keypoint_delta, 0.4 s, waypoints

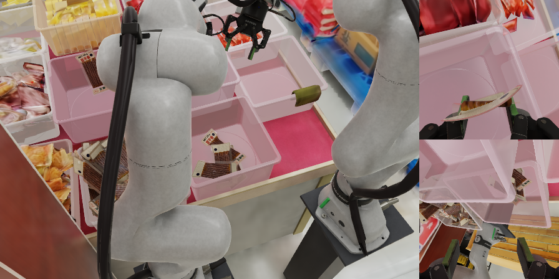R 92 792 891, -34 73 -59, 93 34 -12, 76. L -36 845 1014, 23 86 45, 97 -26 1, 51. Camera 1113, 0 82 58, 100 0 0

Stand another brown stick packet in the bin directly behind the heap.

R503533424506508497506530548 L513532540436527486509500481
